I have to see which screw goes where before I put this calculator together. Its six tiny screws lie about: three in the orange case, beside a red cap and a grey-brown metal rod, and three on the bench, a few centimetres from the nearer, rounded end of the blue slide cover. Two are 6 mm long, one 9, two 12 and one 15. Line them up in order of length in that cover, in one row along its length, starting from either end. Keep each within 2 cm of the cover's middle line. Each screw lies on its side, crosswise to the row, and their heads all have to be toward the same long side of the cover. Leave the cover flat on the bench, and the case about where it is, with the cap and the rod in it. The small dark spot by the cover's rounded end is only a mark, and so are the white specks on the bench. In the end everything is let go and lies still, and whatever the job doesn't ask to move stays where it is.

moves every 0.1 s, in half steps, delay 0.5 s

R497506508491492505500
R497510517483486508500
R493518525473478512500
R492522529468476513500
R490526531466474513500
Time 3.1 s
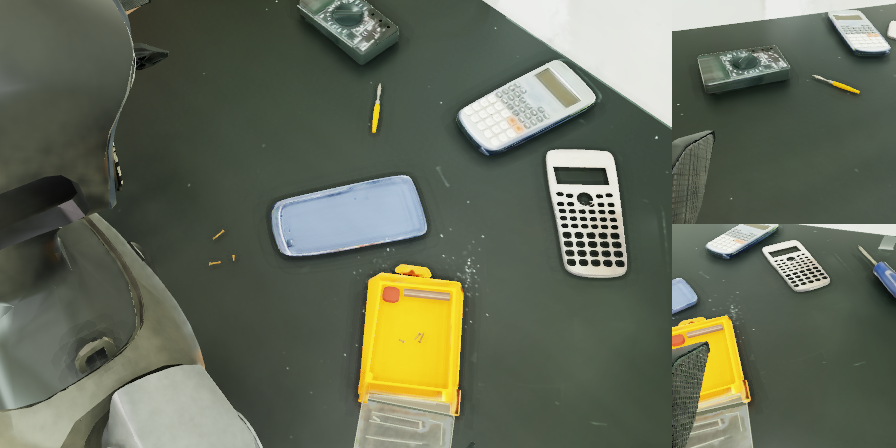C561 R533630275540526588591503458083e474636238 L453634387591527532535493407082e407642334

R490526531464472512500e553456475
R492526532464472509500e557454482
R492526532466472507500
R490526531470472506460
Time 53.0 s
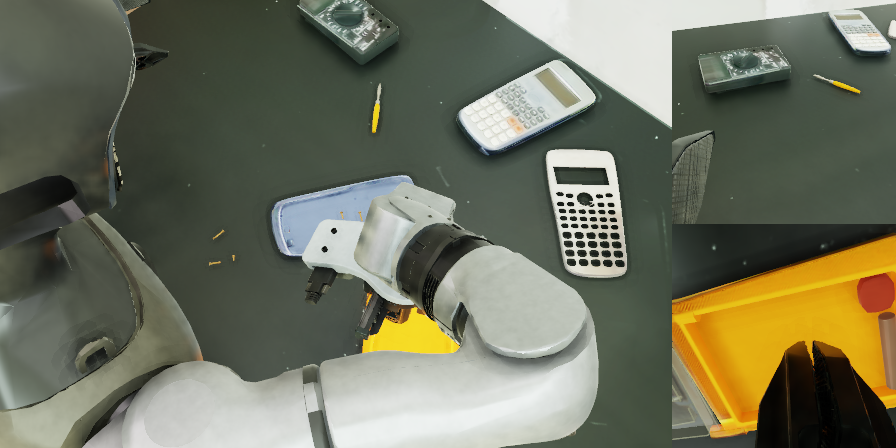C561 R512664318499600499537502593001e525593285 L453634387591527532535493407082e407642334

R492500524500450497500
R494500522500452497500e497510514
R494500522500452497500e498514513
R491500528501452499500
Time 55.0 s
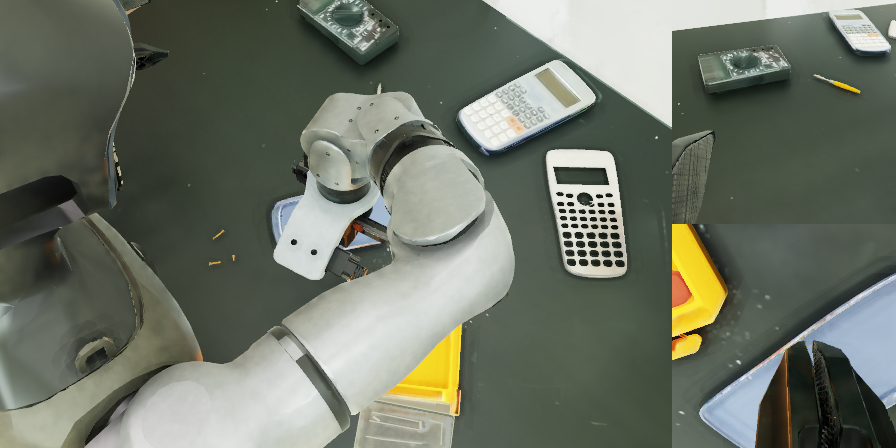C561 R500663337500600498411501546001e515597304 L453634387591527532536493407082e407642334

R501510521499456496500
R508512517500462494500
R509510513500472494500
R514510509500482494500
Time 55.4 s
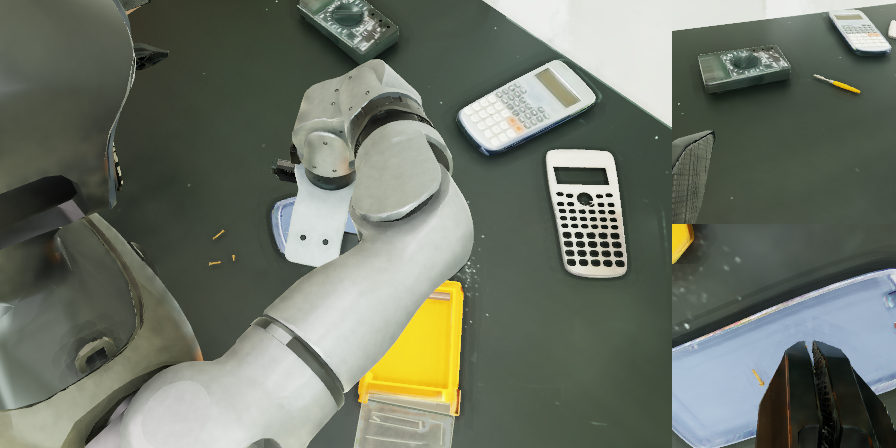C561 R497665342499600499402499518001e509599309 L453634387591527532536493407082e407642334

R515512505499488493500
R515514505499490493500
R513514505500492494500
R515512505500492494500
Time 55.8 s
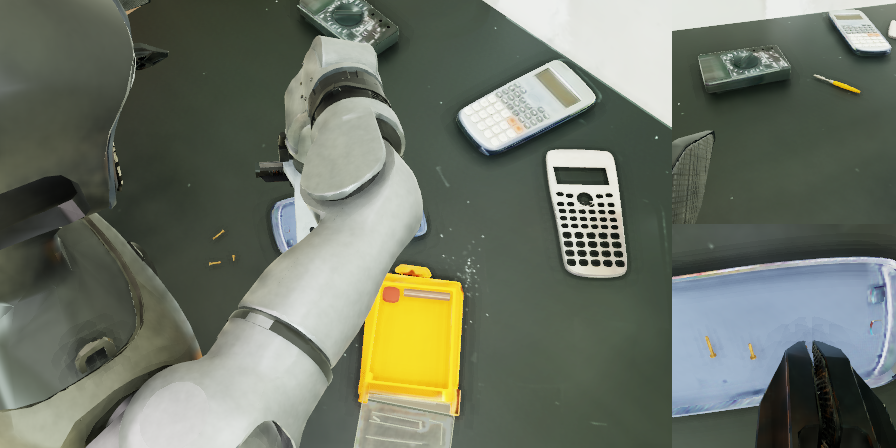C561 R494667346498600499400497491001e502600314 L453634387591527532536493407082e407642334

R514512503500492494500
R513512502499494493500
R514508500497498494500
R514506498
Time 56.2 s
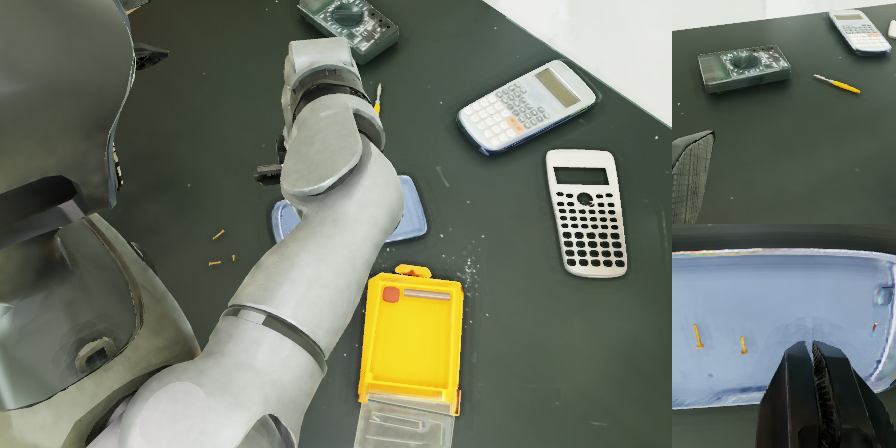C561 R494668347498600499402498483001e499601316 L453634387591527532536493407082e407642334

R516504496
R516502496
R516502496
R513502496
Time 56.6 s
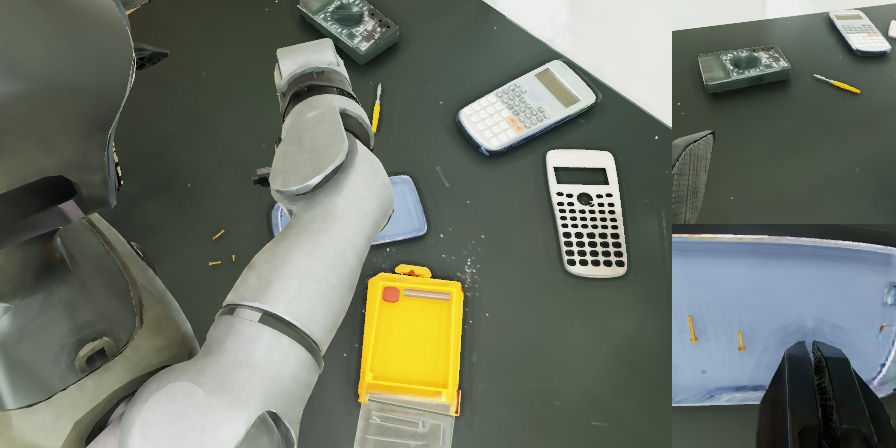C561 R494670348498600500403498477001e497601316 L453634387591527532536493407082e407642334

R506502497
hold
hold
hold
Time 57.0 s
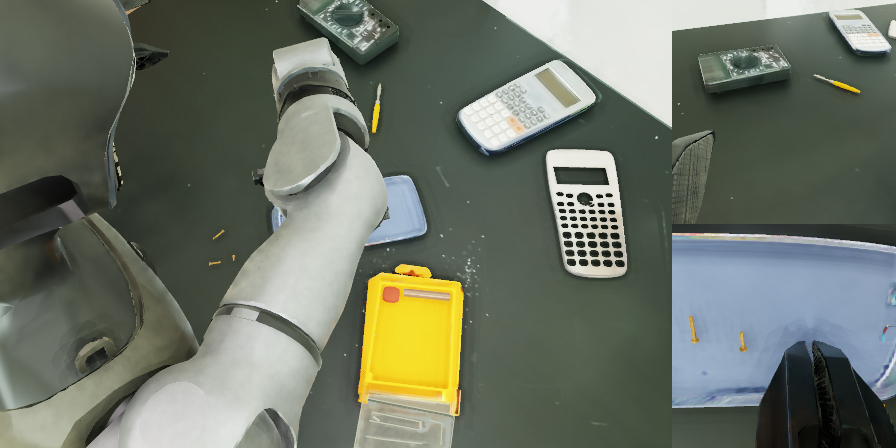C561 R495670348499600499403499478001e496602317 L453634387591527532536493407082e407642334

hold
L503506492495506510500
R500502500 L505510482492514518500
R500502500500500500514 L508518471488522528500
R500502500500500500510 L510522464486526532500
R499494501501500499505 L511524462486528535500
R499486501 L510524461489528535500
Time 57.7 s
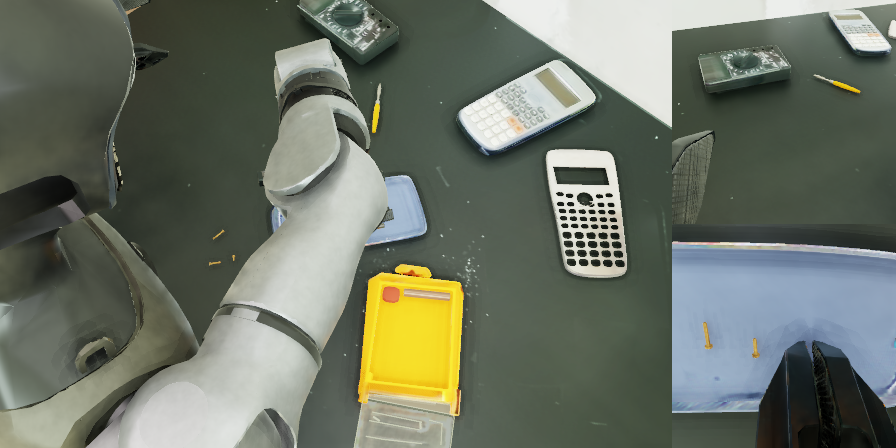C561 R496670348500600499402500478001e496602317 L453634387591527532535493407082e407642334

R509464486501504501500 L510524461493528534500e474454527
R519446474501508504500 L508526462495528532500e476452527
R511458476500506506500 L509516472495518521500
R505470468500506506500 L506512478498516515460
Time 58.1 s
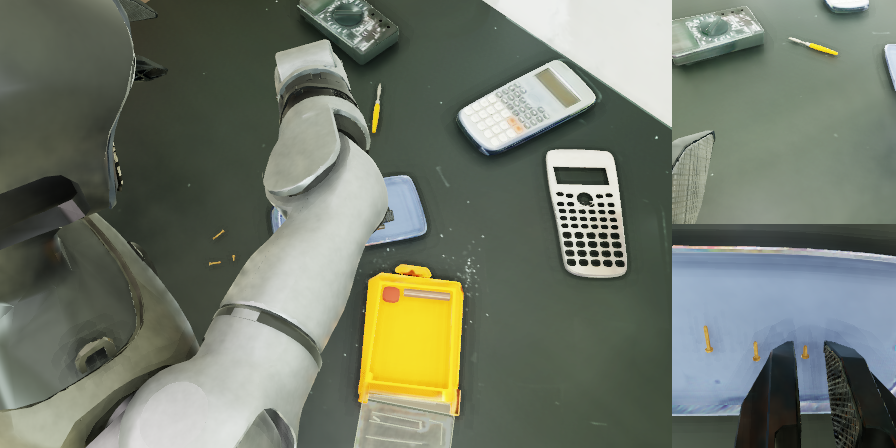C561 R496671347501600498402500478011e497602316 L454636383588544519524492403082e402637338

R518472458501510504500 L505512479499516517460
R533466447501514504500 L505514476502520520460
R507480466500506506500 L503510483501512513462
R510482466500508506540 L503508483502514511474
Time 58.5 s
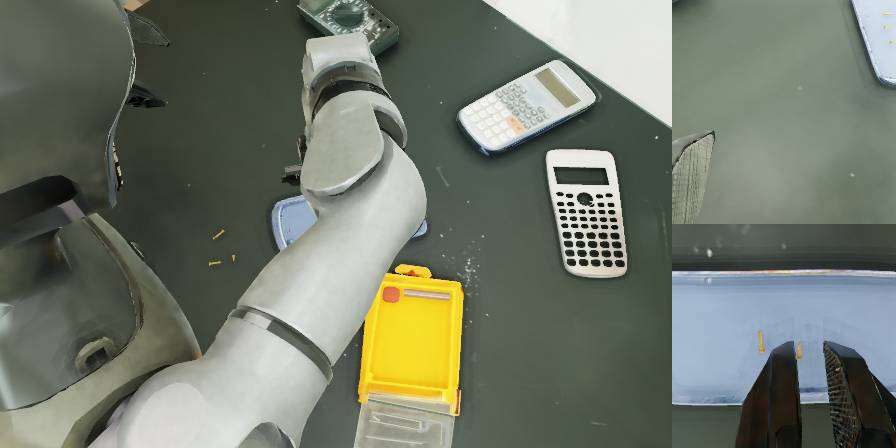C561 R501665345503600499402503483011e503597313 L456641377578562502509492401082e398629343

R523480460501512504540 L503508483502516514490
R539474448503516506540 L505512479505522517500e498468521
R517484468501508504538 L503508486502514511500e497474514
R518486467501508504525 L506508483504516510500
